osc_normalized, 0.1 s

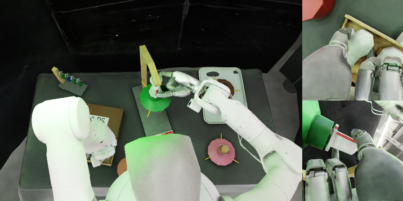R 459 1 326, -27 94 -21, -95 -23 20, 46, tips -53 -67 200, -49 -123 200, -26 -78 97, -6 -80 91, 13 -86 81. L 267 251 45, -48 -8 -88, 47 82 -33, 45, tips -49 71 197, -49 127 198, -25 79 97, -4 81 92, 15 86 82. Camera 48 38 1169, 40 -2 -92, -3 -100 0

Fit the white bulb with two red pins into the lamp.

[0.000, 0.000, 0.000, 0.000, 0.000, 0.000, -0.01, 0.000, 0.000, 0.000, 0.000, 0.000, 0.000, 0.000, 0.000, 0.000, 0.000, 0.000, 0.000, 0.000, 0.000, 0.000, -0.027, 0.005, 0.081, 0.000, 0.000, 0.000, 0.41, 0.000, 0.000, 0.000, 0.000, 0.000, 0.000, 0.000, 0.000, 0.000, 0.000, 0.000, 0.000, 0.000, 0.000, 0.000]
